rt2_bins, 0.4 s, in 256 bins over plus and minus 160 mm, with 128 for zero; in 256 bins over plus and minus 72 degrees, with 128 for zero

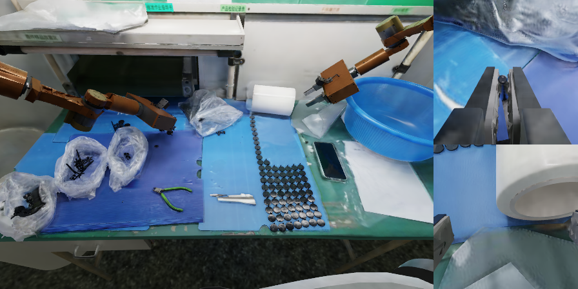R 710 -480 120, 23 62 -75, 94 -34 1, 64. L 707 44 89, 47 -55 -69, -77 -64 -2, 3. Base. Head -10 48. Camera 119 -9 582, 66 -13 -74, -17 -98 2

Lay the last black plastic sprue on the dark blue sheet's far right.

0 128 129 128 128 128 128 61 86 90 124 128 128 115 255 128 128 127 128 128
